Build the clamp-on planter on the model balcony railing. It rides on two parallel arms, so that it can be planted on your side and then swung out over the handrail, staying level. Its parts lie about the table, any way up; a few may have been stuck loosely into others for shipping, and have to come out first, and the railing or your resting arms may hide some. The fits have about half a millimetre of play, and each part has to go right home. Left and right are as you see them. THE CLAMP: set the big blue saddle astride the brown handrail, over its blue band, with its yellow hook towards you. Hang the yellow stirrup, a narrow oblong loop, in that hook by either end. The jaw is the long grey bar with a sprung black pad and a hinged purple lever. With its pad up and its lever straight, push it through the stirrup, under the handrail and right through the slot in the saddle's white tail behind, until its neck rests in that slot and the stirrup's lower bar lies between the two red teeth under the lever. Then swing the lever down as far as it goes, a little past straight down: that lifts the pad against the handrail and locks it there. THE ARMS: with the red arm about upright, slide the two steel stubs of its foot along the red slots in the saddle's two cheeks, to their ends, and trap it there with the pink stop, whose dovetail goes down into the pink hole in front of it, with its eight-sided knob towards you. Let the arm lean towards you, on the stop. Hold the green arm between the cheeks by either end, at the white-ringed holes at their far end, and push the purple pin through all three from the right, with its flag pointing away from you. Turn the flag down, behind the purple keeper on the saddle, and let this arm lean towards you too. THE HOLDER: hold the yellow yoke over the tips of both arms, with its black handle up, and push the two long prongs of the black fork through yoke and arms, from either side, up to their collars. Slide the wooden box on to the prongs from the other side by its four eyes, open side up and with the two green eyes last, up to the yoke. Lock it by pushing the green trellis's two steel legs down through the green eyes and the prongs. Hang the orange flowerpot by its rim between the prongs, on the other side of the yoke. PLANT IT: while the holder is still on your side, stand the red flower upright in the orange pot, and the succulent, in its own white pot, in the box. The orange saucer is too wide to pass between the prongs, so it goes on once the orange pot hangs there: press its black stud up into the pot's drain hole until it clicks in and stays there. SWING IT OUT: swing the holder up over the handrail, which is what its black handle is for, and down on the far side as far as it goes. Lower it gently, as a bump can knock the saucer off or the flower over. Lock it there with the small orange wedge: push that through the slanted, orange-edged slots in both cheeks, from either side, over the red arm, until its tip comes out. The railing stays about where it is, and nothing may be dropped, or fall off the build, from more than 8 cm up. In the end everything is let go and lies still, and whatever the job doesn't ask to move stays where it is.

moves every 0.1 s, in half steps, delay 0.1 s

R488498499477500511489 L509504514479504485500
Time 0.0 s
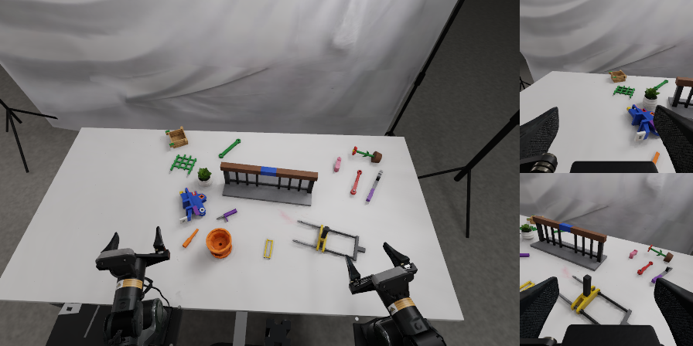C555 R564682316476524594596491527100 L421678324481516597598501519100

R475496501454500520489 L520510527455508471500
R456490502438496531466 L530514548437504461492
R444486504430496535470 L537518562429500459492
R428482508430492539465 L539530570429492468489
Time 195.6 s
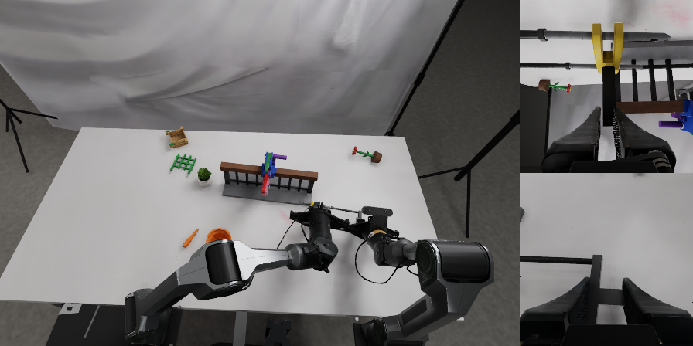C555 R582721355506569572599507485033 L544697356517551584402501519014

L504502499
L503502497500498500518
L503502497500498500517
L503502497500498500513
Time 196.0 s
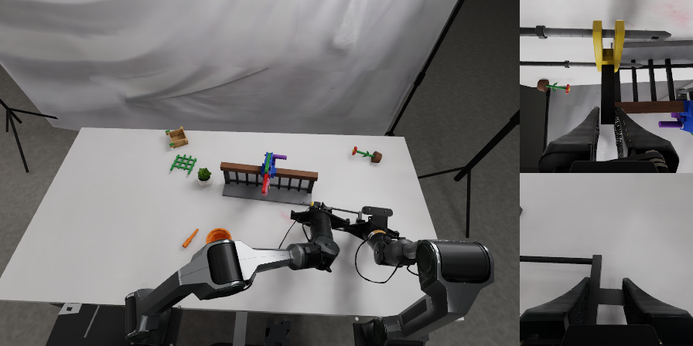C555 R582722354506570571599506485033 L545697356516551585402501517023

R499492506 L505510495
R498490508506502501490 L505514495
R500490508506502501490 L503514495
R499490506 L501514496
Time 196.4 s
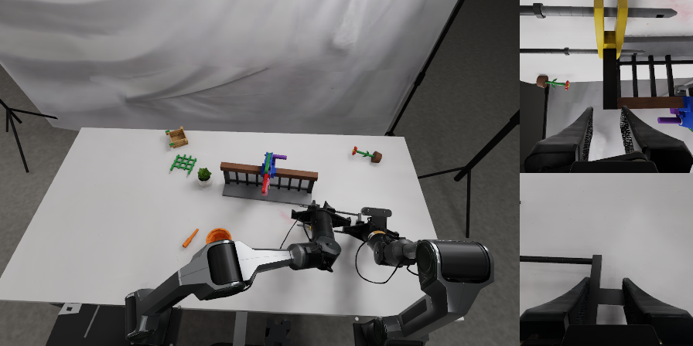C555 R582722353506571570599505486033 L545696356515550585401502517029

R499492506 L500514498
R499494504 L500510498
R500496502 L500508500
hold
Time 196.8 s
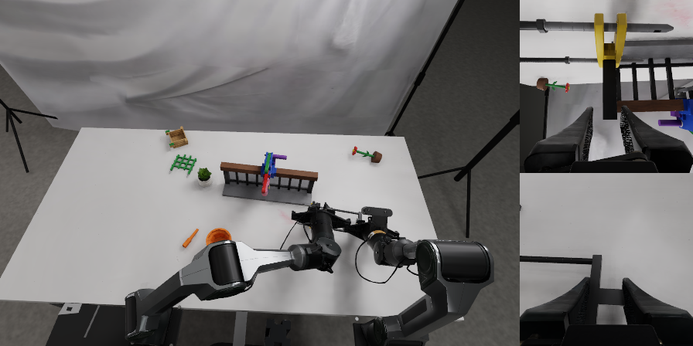C555 R582721354506570571599506485033 L545697356515551585401501517029

hold
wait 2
L502508502500502500495
L501514504502502502495
L500518508
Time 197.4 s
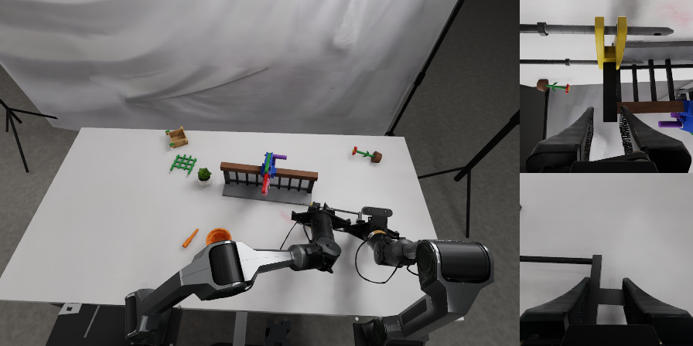C555 R582721354506570571599506485033 L545698355515551585401501517027

L498516508
L498514510502502502500
L497512512
L497514512503502503500
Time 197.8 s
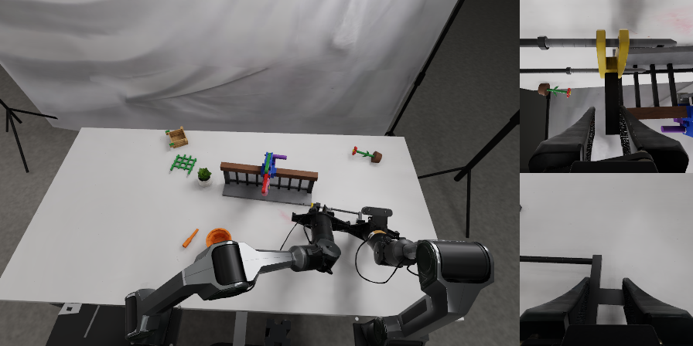C555 R582721354506570571599506485033 L546700355516551584402500518025

L495516511
L493512511501500504475
L491508510502500502475
L496506507502502502487
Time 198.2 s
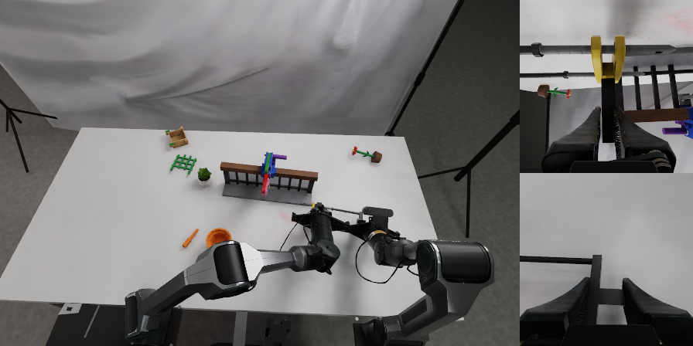C555 R583721354507570571599506484033 L546702356515551585402499519014

R496500501 L497506505500502502487
L497506505500502502487
L497506505
L497506503
L495506505
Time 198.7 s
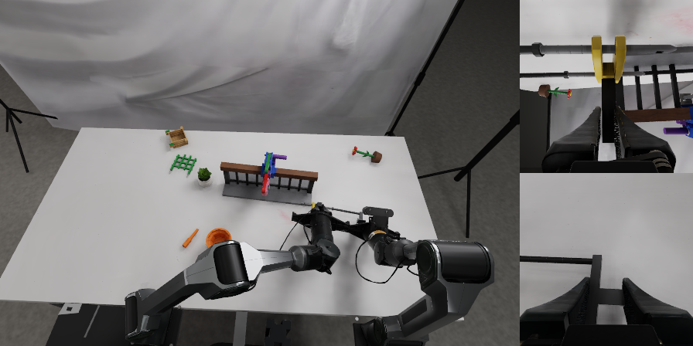C555 R583721354507570571599506484033 L546702356516551585402499519014

L495506505
L495504505
L495504505
L495504505
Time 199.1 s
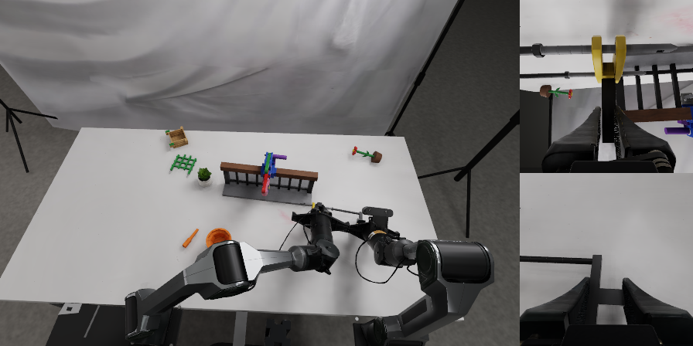C555 R583721354507570571599506484033 L546702356516551585402498520014

L497504505
L496500501
L493496496
L488496497
L486496499
R504500501 L485496501
R506500501 L481496504
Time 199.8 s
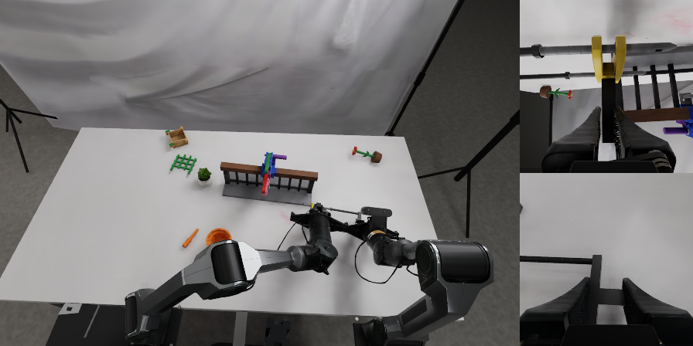C555 R582721354506570571599506485033 L545702356517551584402498521014

R506500499 L483496504
R504500499 L487496503
R504500501 L487496503502494500490
R504500501 L487496505502494500490
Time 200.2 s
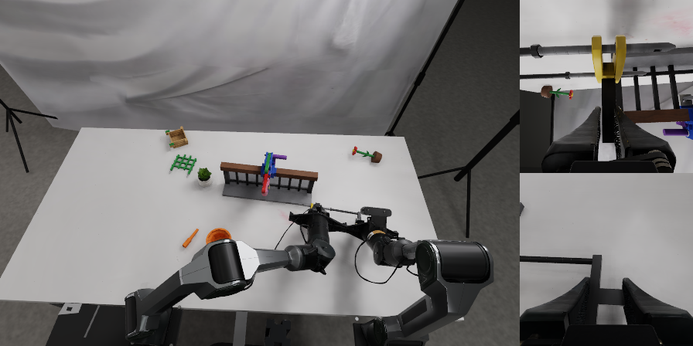C555 R582721354506570571599506486033 L544702356518551584402499522014

R504500501 L487496505502494502490
L487496503502494502490
L489496504502494502490
L489496504
L493496503
hold
